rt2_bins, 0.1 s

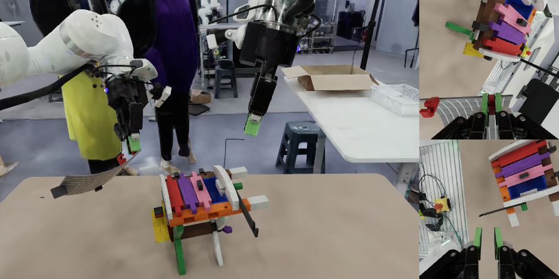R 413 -84 347, -24 26 -94, 96 -6 -27, 21. L 528 167 247, -65 -27 -71, -50 -56 67, 11. Camera -90 -28 567, 90 3 -44, 3 -100 -2

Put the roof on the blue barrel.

0 124 134 130 130 122 134 195 121 121 134 124 133 129 254
